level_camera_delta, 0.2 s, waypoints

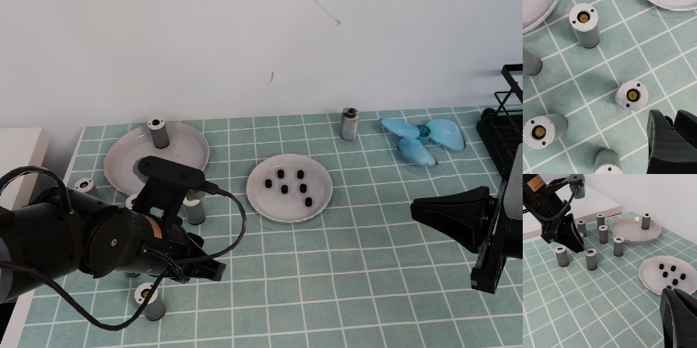R 153 373 281, -81 32 49, 51 1 86, 0. L -113 475 298, 21 88 43, 91 -1 -42, 11. Camera 566, -4 74 67, 100 5 0

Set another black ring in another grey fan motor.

R500500500 L465497469503494500494
